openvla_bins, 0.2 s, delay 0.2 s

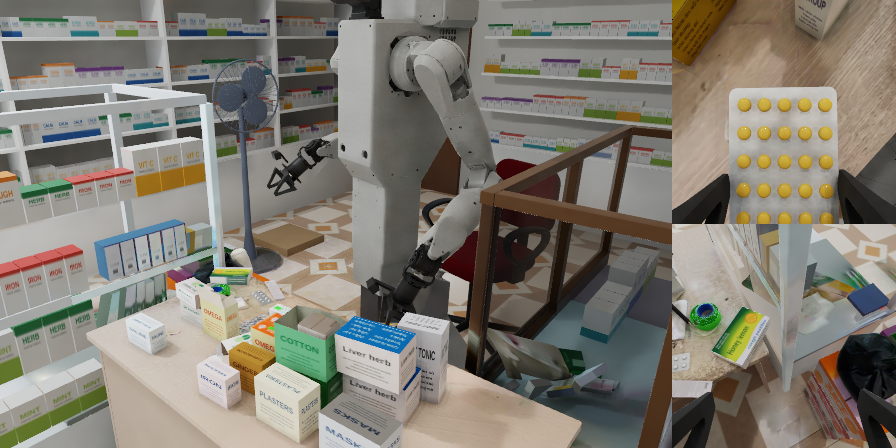R -226 -127 1881, -74 67 -7, -37 -32 87, 89. L 134 274 1405, -47 84 27, -5 -33 94, 64. Base. Head 0 66. Camera 813, 0 -94 -34

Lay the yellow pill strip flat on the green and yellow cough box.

128 128 128 128 128 128 253 133 102 121 126 123 136 164 128 128 128 128 128
